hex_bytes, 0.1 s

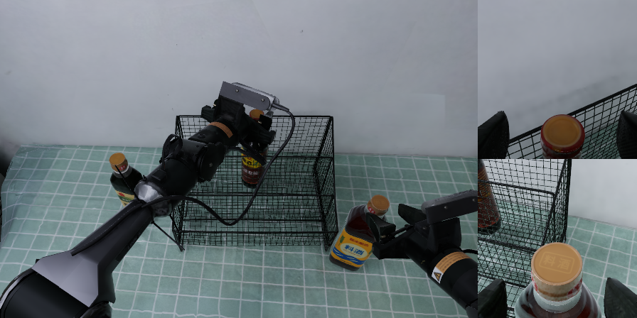R 260 534 284, -24 49 84, 96 1 27, 57. L 27 482 489, 44 37 82, 88 1 -47, 63. Camera 794, 0 79 61, 100 0 0

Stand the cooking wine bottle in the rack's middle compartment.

80080285F8017DD8077BB7DE7E375B7C281E825560
